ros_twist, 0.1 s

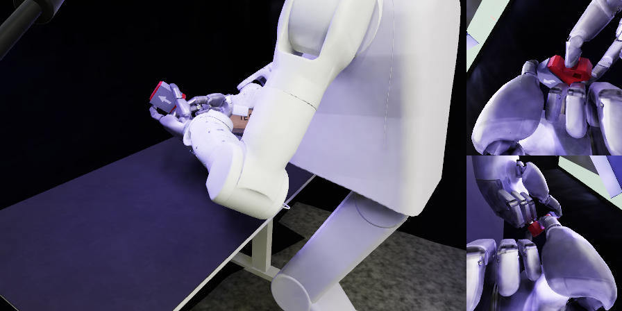R 476 80 210, 4 99 14, -67 -8 74, 34, tips -46 -76 198, -43 -118 198, -21 -78 100, -1 -80 94, 19 -82 88. L 509 113 249, 66 -46 60, 72 13 -69, 73, tips -41 63 203, -42 151 202, -12 79 104, 7 80 96, 27 83 87. Camera -261 777 498, 57 -72 -40, -78 -62 0

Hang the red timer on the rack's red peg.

right_twist: {linear: {x: 0.008, y: 0.002, z: 0.008}, angular: {x: 0.00, y: 0.00, z: 0.00}}
right_gripper: {position: 0.018}
right_thumb: {thumb_x: 0.000, thumb_y: 0.000, thumb_z: 0.000}
right_index: {index_x: 0.004, index_y: 0.011, index_z: -0.004}
right_middle: {middle_x: 0.000, middle_y: 0.000, middle_z: 0.000}
right_ring: {ring_x: 0.000, ring_y: 0.000, ring_z: 0.000}
right_little: {little_x: 0.000, little_y: 0.000, little_z: 0.000}
left_twist: {linear: {x: 0.000, y: 0.000, z: 0.000}, angular: {x: 0.00, y: 0.00, z: 0.00}}
left_gripper: {position: 0.057}
left_thumb: {thumb_x: 0.000, thumb_y: 0.000, thumb_z: 0.000}
left_index: {index_x: 0.000, index_y: 0.000, index_z: 0.000}
left_middle: {middle_x: 0.000, middle_y: 0.000, middle_z: 0.000}
left_ring: {ring_x: 0.000, ring_y: 0.000, ring_z: 0.000}
left_little: {little_x: 0.000, little_y: 0.000, little_z: 0.000}
